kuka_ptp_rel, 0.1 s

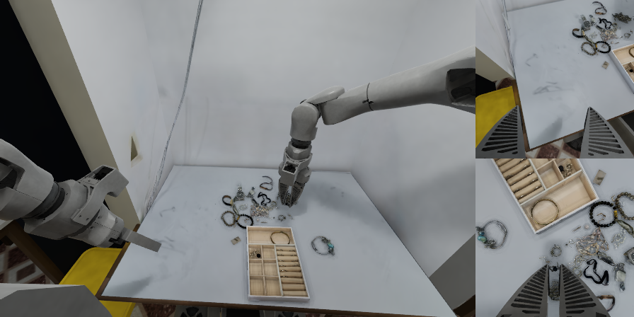R joints 21 -35 -128 -84 8 18 62, 277 -163 68, 0 1 -100, 49 87 0, 19. L joints 154 75 -73 -143 -132 65 48, 62 274 145, 38 -14 -91, -35 -94 0, 119. Base. Camera -236 23 577, 85 0 -53, 1 -100 2

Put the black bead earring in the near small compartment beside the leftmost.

R: PTP_REL {A1 1.68, A2 -0.06, A3 -2.25, A4 -2.30, A5 2.06, A6 -2.55, A7 -1.03}
R: GRIP(13.4)
